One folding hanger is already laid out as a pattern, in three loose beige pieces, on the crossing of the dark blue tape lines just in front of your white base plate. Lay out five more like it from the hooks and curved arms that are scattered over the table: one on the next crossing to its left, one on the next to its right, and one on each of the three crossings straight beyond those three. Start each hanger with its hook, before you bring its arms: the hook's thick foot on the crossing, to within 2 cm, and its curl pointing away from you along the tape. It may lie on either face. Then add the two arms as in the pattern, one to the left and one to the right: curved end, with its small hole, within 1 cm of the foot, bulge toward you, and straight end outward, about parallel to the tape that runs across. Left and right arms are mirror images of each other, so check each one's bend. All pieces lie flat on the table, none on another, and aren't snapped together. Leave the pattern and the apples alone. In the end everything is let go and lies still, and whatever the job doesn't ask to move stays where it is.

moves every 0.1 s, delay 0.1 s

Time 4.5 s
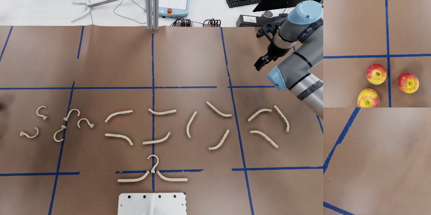C569 R613677371516599506585483551087 L279637322501600505600499499088

R388524509501489501500
R339530498502484502500
R372523495501488502500
R397518495501490502500
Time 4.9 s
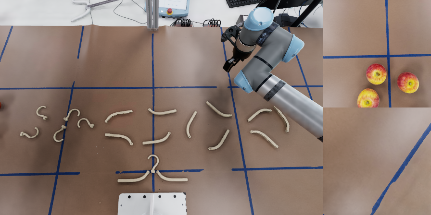C569 R584683373514599508579484559087 L279637322501600505600499499088

R342522479502486504500
R374517481501489504500
R397513483501491503500
R344514462501487505500
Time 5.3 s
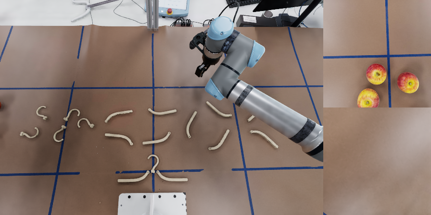C569 R548689369510599511572485568087 L279637322501600505600499499088

R376511467501490504500
R399508472501492504500
R351506447501488506500
R382504455501491505500
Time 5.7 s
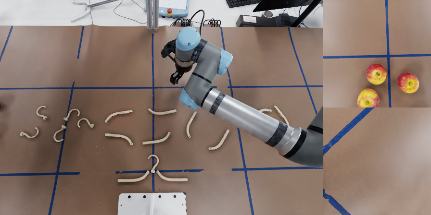C569 R519692362506599512567487573087 L279637322501600505600499499088

R404503463501492504500
R363498437500489507500
R392498448500492506500
R346490417500489509500
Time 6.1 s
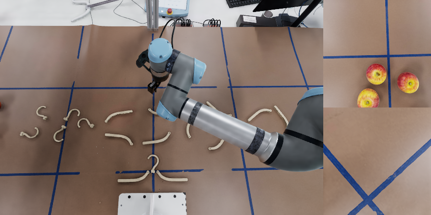C569 R491693350501599513561489578087 L279637322501600505600499499088

R378490432500491507500
R408492447500493505500
R388484428499492507500
R415487444499494506500
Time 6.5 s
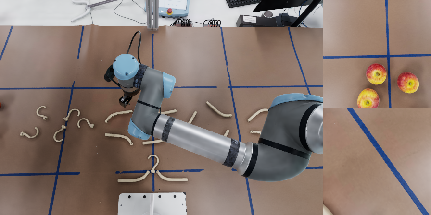C569 R462691333494599513555493583087 L279637322501600505600499499088

R389479421499492508500
R414482438499494506500
R405477426499494507500
R410475427499494507500
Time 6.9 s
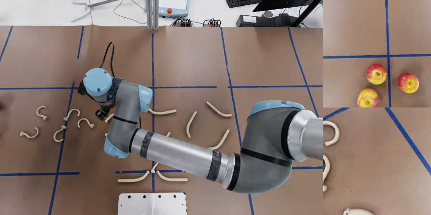C569 R439687317488599511551496586087 L279637322501600505600499499088

R424477436499495506500
R445482454499496505500
R466488471500498503500
R482493485
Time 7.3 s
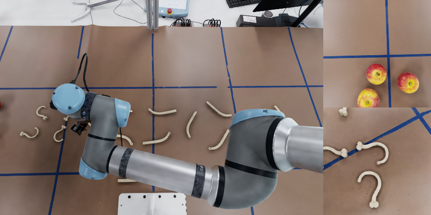C569 R421682302483598510547500588087 L279637322501600505600499499088

R491496492
R495498496
R497499498
R498499499
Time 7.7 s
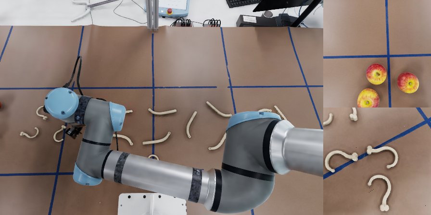C569 R418681299482598510547500588087 L279637322501600505600499499088

hold
hold
hold
hold
R500506502499500499460
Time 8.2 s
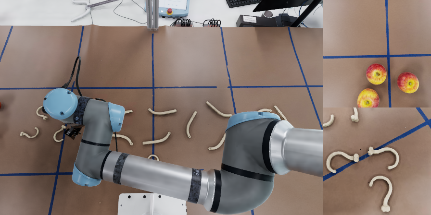C569 R418681299482598510547500588087 L279637322501600505600499499088

R500511502498500498460
R500512502498500498460
R499513503498500497490
R499514504498500497465
